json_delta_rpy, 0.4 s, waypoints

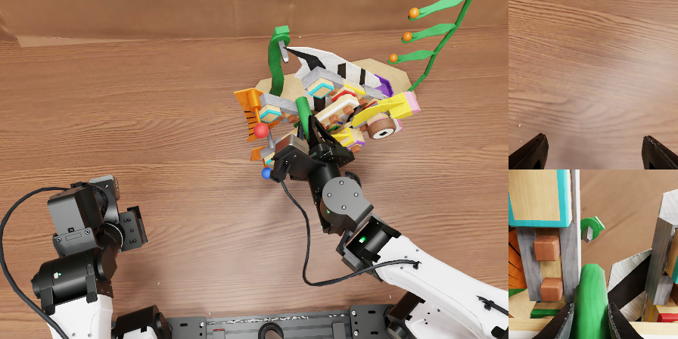R 351 -69 268, 99 14 -4, 12 -62 78, 22. L 214 294 177, 48 8 -87, 17 -98 0, 61. Camera 44 46 888, 34 -2 -94, -6 -100 0

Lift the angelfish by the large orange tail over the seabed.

{"right": {"position": {"x": 15.4, "y": 7.8, "z": 4.6}, "rotation": {"roll": 0.4, "pitch": -3.2, "yaw": 1.1}, "grip": 0.00}, "left": {"position": {"x": -0.1, "y": 0.2, "z": -0.1}, "rotation": {"roll": 0.1, "pitch": 0.0, "yaw": 0.0}, "grip": 0.64}}
